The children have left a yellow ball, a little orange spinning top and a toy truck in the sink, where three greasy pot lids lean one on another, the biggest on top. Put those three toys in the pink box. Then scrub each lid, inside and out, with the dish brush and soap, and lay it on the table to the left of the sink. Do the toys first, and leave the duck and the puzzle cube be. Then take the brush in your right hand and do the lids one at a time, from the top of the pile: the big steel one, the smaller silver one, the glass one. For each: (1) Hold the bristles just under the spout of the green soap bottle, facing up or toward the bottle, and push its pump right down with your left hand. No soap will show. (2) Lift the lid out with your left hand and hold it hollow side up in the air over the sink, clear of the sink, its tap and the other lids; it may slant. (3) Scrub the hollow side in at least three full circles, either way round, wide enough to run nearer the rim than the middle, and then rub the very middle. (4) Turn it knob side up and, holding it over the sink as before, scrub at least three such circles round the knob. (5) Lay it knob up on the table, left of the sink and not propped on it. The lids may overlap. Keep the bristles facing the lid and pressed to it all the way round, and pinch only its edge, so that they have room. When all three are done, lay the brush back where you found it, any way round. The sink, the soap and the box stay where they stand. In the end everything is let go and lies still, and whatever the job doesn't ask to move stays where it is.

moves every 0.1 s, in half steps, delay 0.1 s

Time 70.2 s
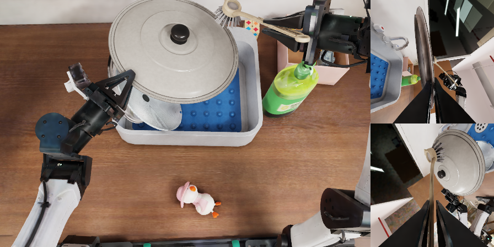C568 R533608341417535543502579439014 L472634332563487576499401484005

hold
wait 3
R479546504484498511490
R460590507470498520490
R439612537461504515490
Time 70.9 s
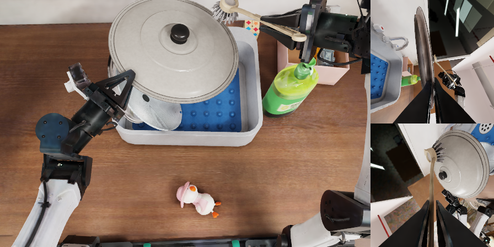C568 R531612343415533542501580440014 L472634332563487576499401484005

R432596564468514506490
R393530572482518501490
R362500576484522501490 L501494498
R348468523488522503490 L501492498
